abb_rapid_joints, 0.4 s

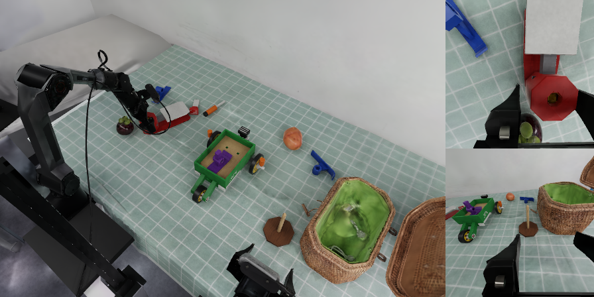R joints 3 -1 2 7 27 -3, 168 -283 123, 91 9 -40, 6 -100 -7, 99. L joints 13 104 -59 -17 37 48, 359 350 32, 24 -10 -97, -37 -93 0, 82. Camera -67 -331 826, 49 38 -79, 61 -79 -1
T_ROB_R: MoveAbsJ [2.9,-1.0,1.8,6.5,26.5,-3.1], vmax, fine, tool0;
T_ROB_R: g_MoveTo 99.4;
T_ROB_L: MoveAbsJ [13.5,104.4,-58.6,-16.5,36.7,47.6], vmax, fine, tool0;
T_ROB_L: g_MoveTo 81.9;

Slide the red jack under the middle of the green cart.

T_ROB_L: MoveAbsJ [13.0,104.3,-57.8,-16.6,35.4,48.0], vmax, fine, tool0;
T_ROB_L: g_MoveTo 81.2;
